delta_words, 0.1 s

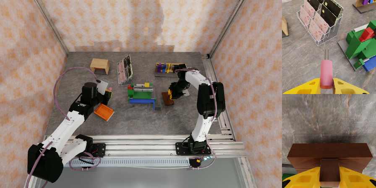R 208 892 493, -33 94 -8, 20 -1 -98, 20. L -186 779 457, 35 58 73, 90 -1 -43, 14. Camera 953, 1 87 49, 100 -1 0

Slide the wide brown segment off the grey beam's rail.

R down 8 away 4 tipaway 1 close 12 L right 0 tipaway 0 close 3
